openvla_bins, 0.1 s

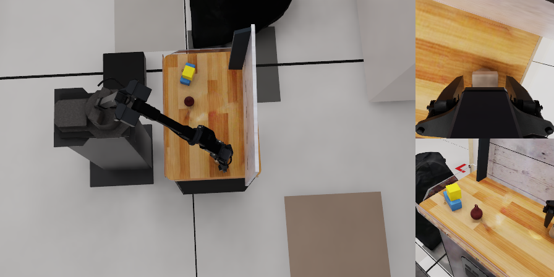R 36 58 1472, 1 20 98, 29 94 -19, 55. Camera 1489, -1 -19 -98

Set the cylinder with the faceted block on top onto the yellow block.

128 128 130 128 128 128 255
